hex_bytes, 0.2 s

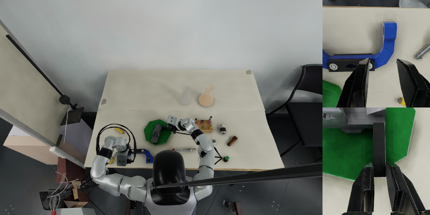R 30 1017 479, -62 77 17, 27 0 96, 14. L -225 979 301, -4 100 -1, -100 -4 3, 31. Camera 1053, -2 85 53, 100 3 0

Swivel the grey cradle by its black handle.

7FE8197FE8298027D2FFF8008008008008008009BA
